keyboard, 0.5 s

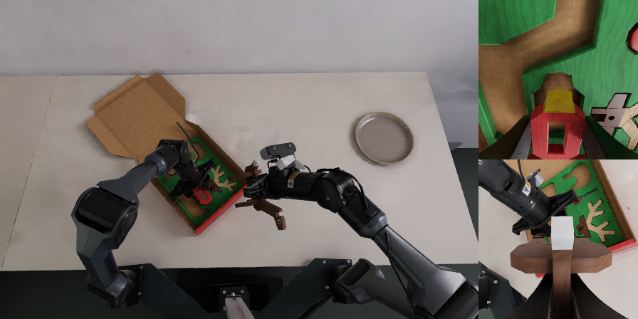R 36 698 217, -62 74 26, 77 52 37, 10. L -123 916 259, 19 96 -22, 73 1 68, 40. Camera 956, 0 93 37, 100 0 0

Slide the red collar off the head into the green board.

R> a5 f26 s28 i7 q18 l2 x10 L> x40
